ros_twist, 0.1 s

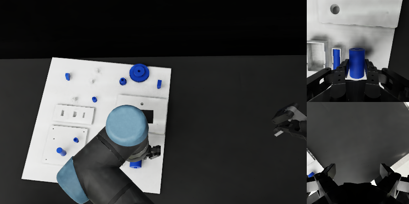R 337 -254 309, 1 -2 -100, -65 -76 1, 85. L 375 65 43, -2 0 -100, -6 -100 0, 31. Camera 224 19 848, 36 -1 -93, -2 -100 0

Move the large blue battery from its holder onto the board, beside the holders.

right_twist: {linear: {x: 0.000, y: 0.000, z: 0.000}, angular: {x: 0.00, y: 0.00, z: 0.00}}
right_gripper: {position: 0.085}
left_twist: {linear: {x: 0.000, y: -0.001, z: 0.004}, angular: {x: 0.00, y: 0.04, z: 0.04}}
left_gripper: {position: 0.043}
